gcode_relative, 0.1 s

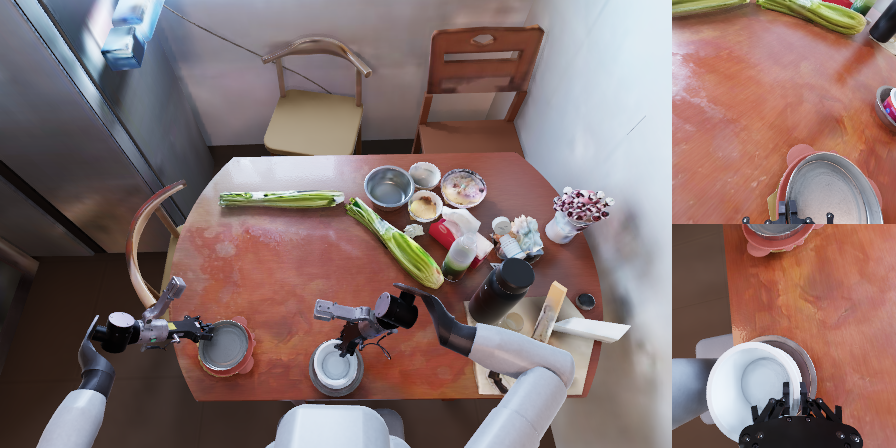R 321 -19 116, -5 52 -85, 97 -19 -17, 11. L 399 352 58, 22 -64 -73, -74 -60 30, 5. Camera 53 -20 1241, 49 -1 -87, -5 -100 -2

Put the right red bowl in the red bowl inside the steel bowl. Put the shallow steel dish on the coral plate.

T1 G91 G1 X0.3 Y-0.7 Z-6.0 A-0.2 B-0.1 C0.0 S0.0
T2 G91 G1 X-0.3 Y0.3 Z-1.2 A0.0 B0.0 C0.0 S0.0
